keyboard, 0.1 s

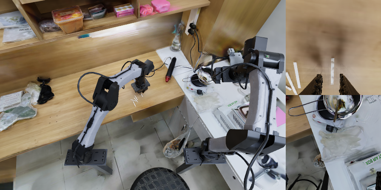R 373 549 442, 1 89 45, 100 -1 1, 94. L -12 830 553, 1 100 2, 88 -2 48, 21. Camera 857, 0 84 54, 100 0 0

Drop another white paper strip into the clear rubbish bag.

-
